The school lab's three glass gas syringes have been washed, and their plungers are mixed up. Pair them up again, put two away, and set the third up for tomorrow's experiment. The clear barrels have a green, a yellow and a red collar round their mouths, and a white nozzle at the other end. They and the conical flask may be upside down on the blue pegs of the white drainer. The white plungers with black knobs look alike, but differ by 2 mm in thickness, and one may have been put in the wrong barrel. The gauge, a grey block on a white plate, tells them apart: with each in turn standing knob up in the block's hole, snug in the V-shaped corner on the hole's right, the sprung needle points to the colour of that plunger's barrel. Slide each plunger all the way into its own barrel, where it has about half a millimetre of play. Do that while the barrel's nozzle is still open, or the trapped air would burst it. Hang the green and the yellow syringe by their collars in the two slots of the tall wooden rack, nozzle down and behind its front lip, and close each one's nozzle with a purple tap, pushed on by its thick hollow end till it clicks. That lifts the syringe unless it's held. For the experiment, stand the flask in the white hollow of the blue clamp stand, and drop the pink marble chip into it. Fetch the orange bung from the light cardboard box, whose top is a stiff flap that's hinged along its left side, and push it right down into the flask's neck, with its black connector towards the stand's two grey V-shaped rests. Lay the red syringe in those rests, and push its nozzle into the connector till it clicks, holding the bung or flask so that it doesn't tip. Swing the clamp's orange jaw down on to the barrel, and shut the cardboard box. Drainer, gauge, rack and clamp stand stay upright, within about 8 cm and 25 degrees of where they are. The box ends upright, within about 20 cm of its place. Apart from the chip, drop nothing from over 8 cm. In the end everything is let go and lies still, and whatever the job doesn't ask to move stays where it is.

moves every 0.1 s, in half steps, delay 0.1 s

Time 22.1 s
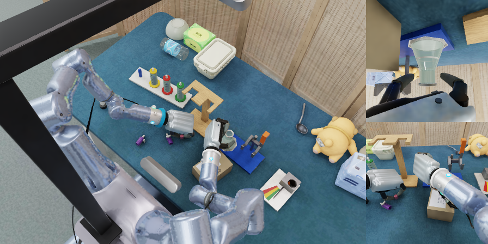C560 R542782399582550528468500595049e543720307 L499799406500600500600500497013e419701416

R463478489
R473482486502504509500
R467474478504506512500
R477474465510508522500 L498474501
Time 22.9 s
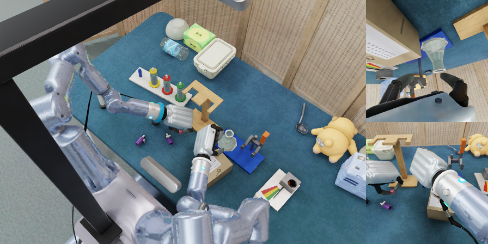C560 R533774386570566528477484596049e547721300 L497788406499600502600501497013e416692419

R533486455509510518500 L493454482507498502492
R539484450512510524500 L505462449507494502492
R539488459509508518500 L506476447501492502492
R538488464507508515500 L520500455498490501492
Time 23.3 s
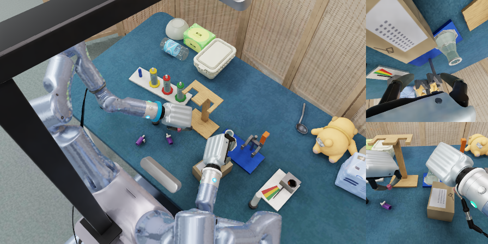C560 R539772377560574529487473595049e552719291 L497779402498600508600502498013e418687420

R538486461508508519500 L538516451500490500492
R546484458509510518500 L545520438499490498492
R547486459509510518500 L553516447496488498492
R545486461508510519500 L563512460496486498492
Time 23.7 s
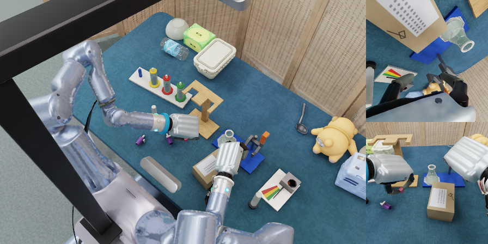C560 R546770371552580530495467594049e556716284 L503781394498600509600502504013e428693418

R548484461507510518500 L565510466499486498492
R547484462509510518500 L567502474497484500492
R547486462509510518500 L568494486496484498492
R545486461507510518500 L570488495497484497492
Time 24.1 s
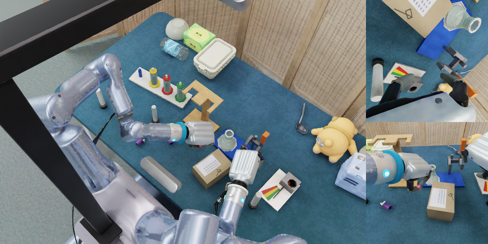C560 R555767362539586533509460591049e560710275 L518782387498600507599501517013e443701411

R544486459507510518500 L565482504497482500492
R541486459508510519500 L561474512496482498492
R541488459507512518500 L559472519496482498492
R540486457507512518500 L553472527496480498492
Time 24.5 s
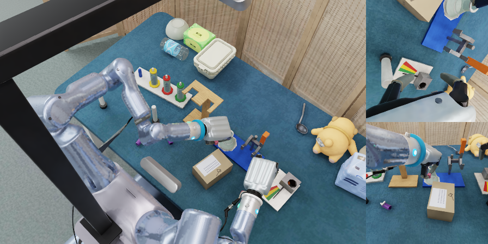C560 R563764354528589536523457588049e562703267 L532777390499600504596500529013e453700406

R539486456508512519500 L549468532496480498492
R539488459507512518500 L543470534496480498492
R538488449508512519500 L531494526496484498492
R539488440509514524500 L518518519497486500492
